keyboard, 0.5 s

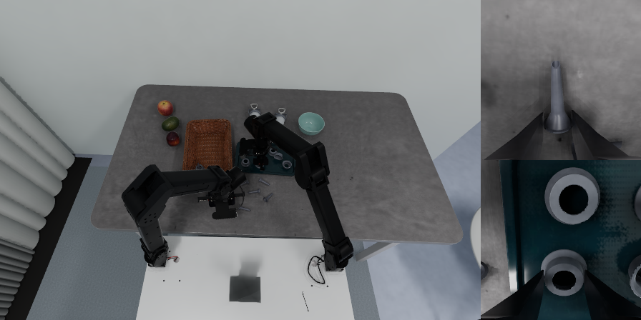R 93 925 580, 1 100 -1, 4 1 100, 32. L -65 938 403, -3 99 16, -99 -1 -11, 20. Camera 953, 1 84 54, 100 -1 0

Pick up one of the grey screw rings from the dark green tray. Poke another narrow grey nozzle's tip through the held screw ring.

R> r17 s9 i1 j2 x32 L> d5 r14 q3 l3 x20
